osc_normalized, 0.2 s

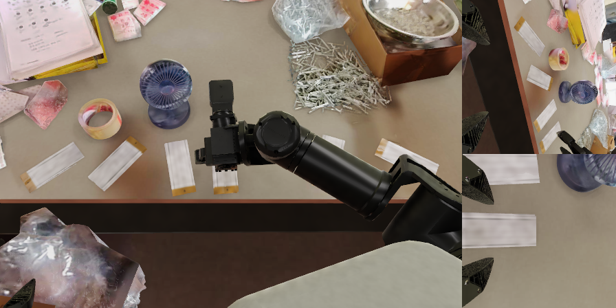R 513 51 43, 33 -1 -94, 0 -100 1, 77. L 267 442 163, 75 -31 -58, -38 -93 0, 92. Camera 135 64 815, 45 -3 -89, -8 -100 0

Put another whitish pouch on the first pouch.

[0.008, -0.001, 0.011, -0.007, -0.007, 0.004, -0.68, 0.000, 0.000, 0.000, 0.000, 0.000, 0.000, -1.00]
